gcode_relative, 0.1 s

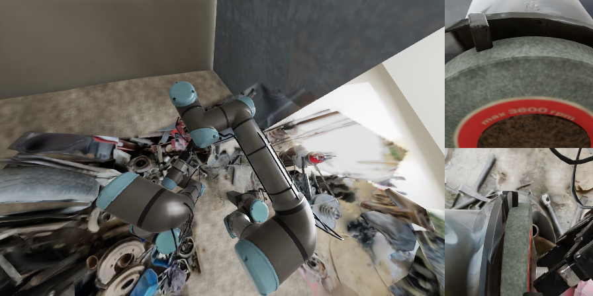R 491 -11 514, 1 -10 -99, -13 99 -11, 0. L 492 -5 424, 73 -68 0, -1 0 -100, 87. Camera 232 10 1135, 22 -18 -96, -25 -96 12

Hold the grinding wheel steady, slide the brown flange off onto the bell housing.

T1 G91 G1 X0.0 Y0.0 Z0.0 A0.0 B0.0 C0.0 S0.2
T2 G91 G1 X0.1 Y-0.7 Z0.0
